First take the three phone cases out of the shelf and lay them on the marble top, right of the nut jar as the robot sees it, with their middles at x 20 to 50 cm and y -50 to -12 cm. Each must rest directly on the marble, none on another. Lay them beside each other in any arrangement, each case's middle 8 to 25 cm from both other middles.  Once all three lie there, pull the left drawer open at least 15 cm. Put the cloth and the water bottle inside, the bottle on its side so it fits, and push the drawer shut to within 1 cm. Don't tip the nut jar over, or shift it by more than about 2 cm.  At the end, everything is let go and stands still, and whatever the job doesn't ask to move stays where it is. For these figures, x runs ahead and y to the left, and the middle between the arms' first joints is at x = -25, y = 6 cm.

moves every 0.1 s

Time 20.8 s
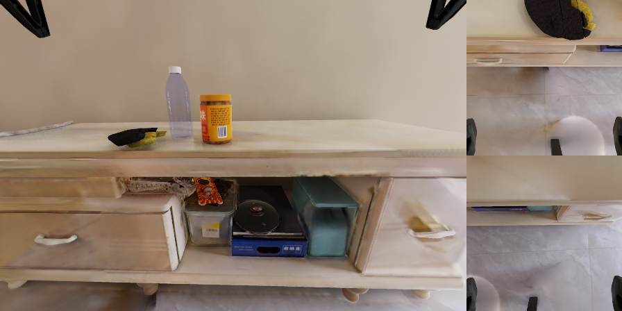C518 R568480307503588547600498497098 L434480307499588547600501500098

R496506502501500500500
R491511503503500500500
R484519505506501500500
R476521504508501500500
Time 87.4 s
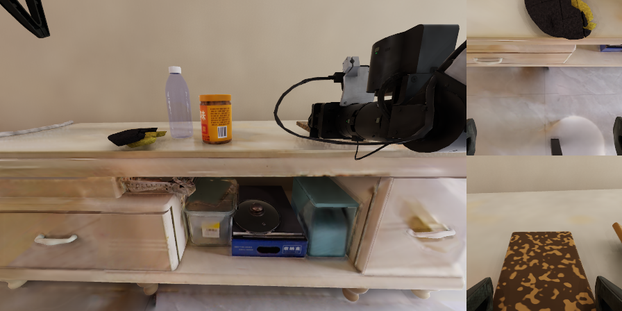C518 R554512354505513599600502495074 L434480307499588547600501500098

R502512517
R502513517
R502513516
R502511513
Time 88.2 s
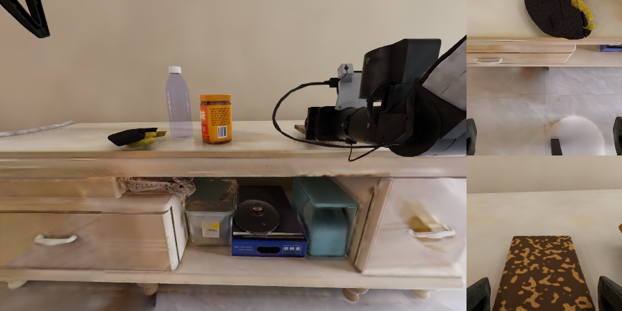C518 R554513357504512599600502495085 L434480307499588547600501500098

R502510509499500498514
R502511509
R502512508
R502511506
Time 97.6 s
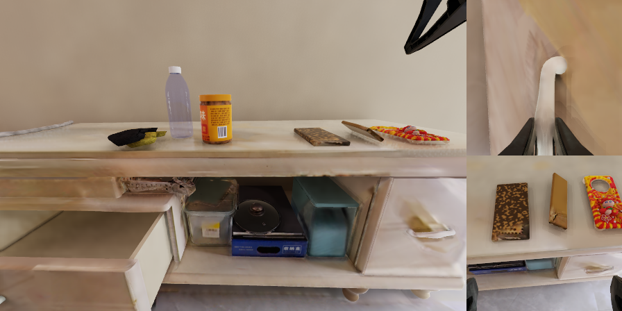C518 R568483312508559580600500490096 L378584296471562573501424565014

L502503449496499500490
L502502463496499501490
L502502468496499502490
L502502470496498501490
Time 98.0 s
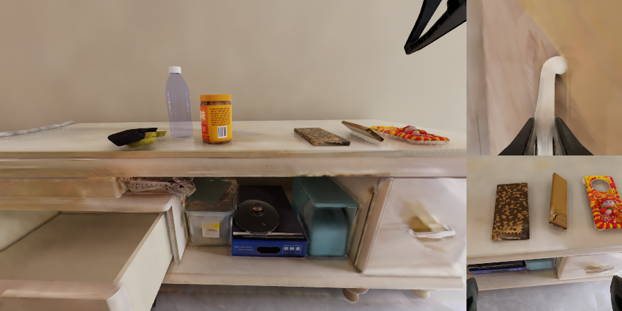C518 R568483312508559580600500490096 L377584286472562573500424564014

L502502469496498501490
L502502470496498502490
L502502474496498501490
L503502477496498501490
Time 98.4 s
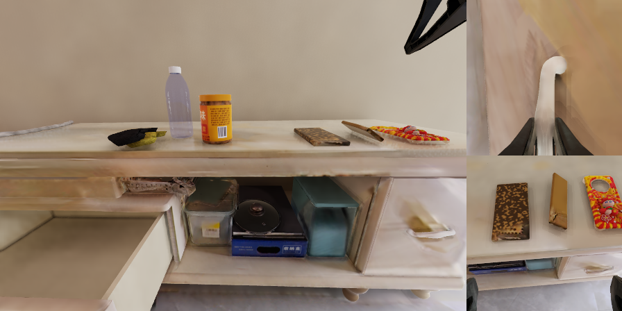C518 R568483312508559580600500490096 L377584281472561574501423564014

L502502479496498501490
L502502480496498501490
L502502480495498501490
L502501482495498501490
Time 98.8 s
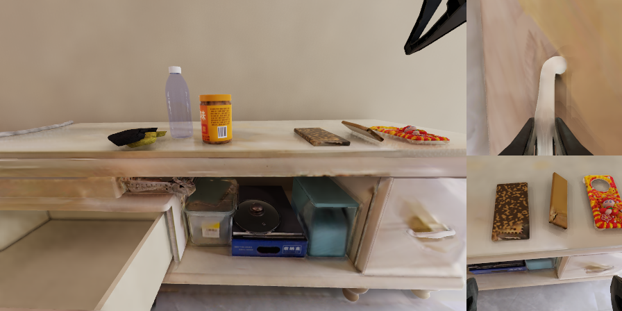C518 R568484312508559580600500490096 L377584277472561574501423564014

L502501485496498501490
L502501486496498501490
L502502488496498501519
L502502488496498501519
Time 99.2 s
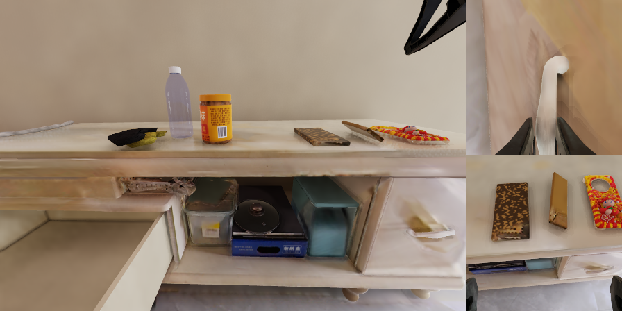C518 R568484312508559580600500490097 L377584276472562573500424565017

L502501490496498501515
L503498494
L504498495
L504498495
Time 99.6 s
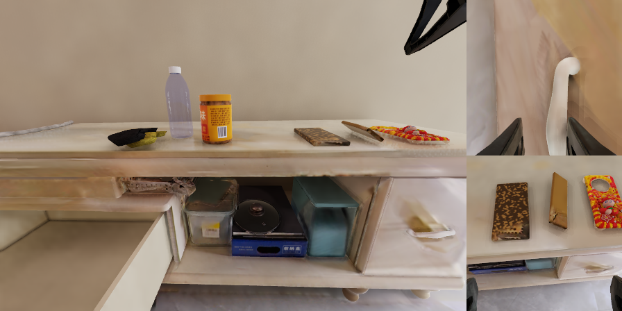C518 R568484312508559580600500490097 L377585274471564571499426567032

L504498495
L502497496
L501498498
L499498501
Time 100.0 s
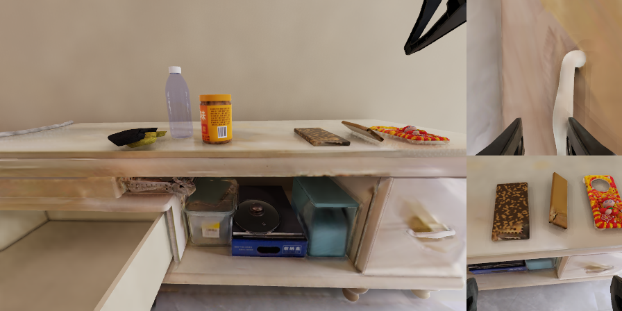C518 R568484312508559580600500490097 L379585273470566569498427568032

L498497502
L498497502
L498497502
L499498502
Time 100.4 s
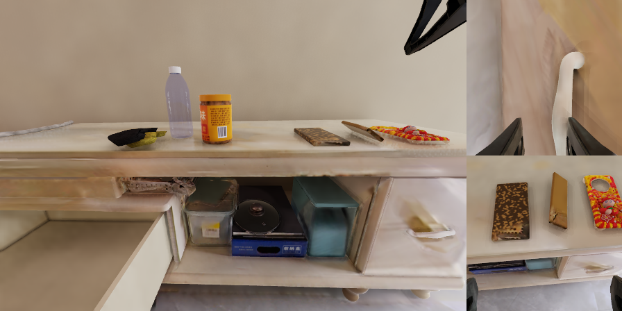C518 R568484312508559580600500490097 L378585273470566569498427568032

L499499502
L499499502
L499499502
L499499502
L499499502
L499499502
hold
L501495496
L503490491
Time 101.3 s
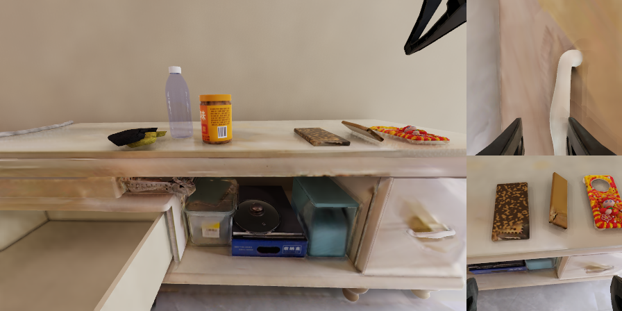C518 R568484312508559580600500490097 L379585273471565570498427568032

L509475485500502501500
L517463481499504502500
L522451491498507504500
L522447502497510505500
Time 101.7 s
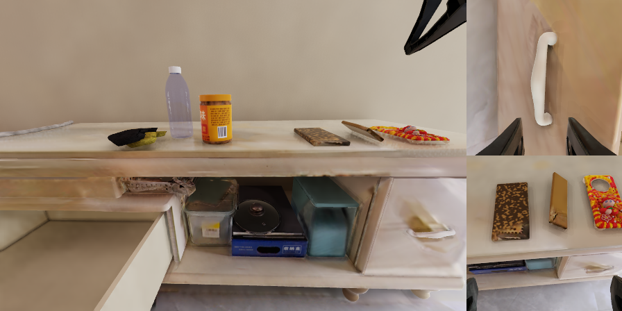C518 R568484312508559580600500490097 L384571268475567570496427568032

L524449515496510504500
L526453523495509503500
L529460529493506500531
L530466530492502497531
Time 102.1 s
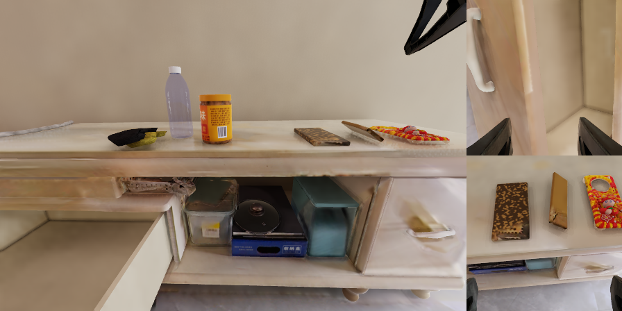C518 R568484312508559580600500490097 L392554276481568571509429570048

L528470531491499495540
L523469531490496494535
L516465533491494496523
L513463535491492498506
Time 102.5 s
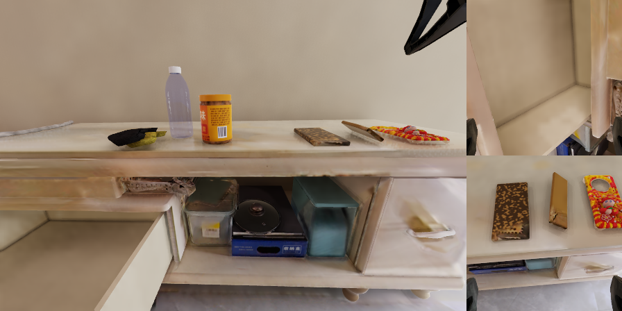C518 R568484312508559580600500490097 L406541291492574566513435575097

L514464535491492498500
L514464535491491497500
L513463536491490498500
L514464538491490498500
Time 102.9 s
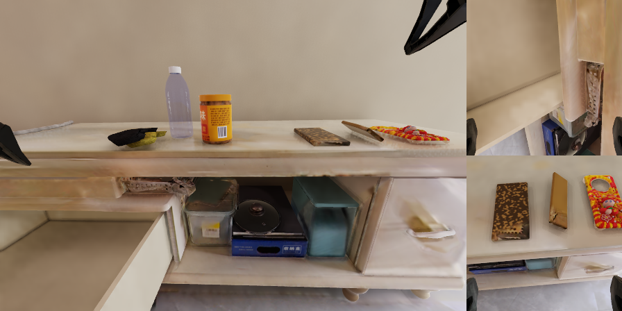C518 R568484312508559580600500490097 L414529303496579562512439578097

L514465539491490499500
L514465540492491499500
L514464541493491500500
L515465542493491500500
